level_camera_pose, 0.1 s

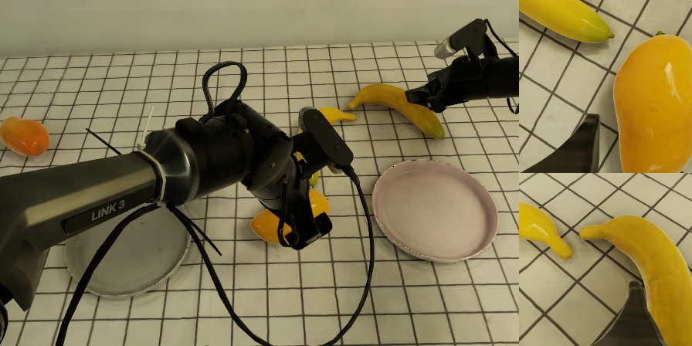R 265 503 578, -51 62 59, 76 1 65, 56. L 28 486 334, 24 91 35, 48 21 -85, 92. Camera 579, -3 78 62, 100 4 0
R566626395449562559576501565056 L507621334524591535548521415092

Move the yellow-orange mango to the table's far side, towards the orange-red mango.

L508629337523591535547521414092
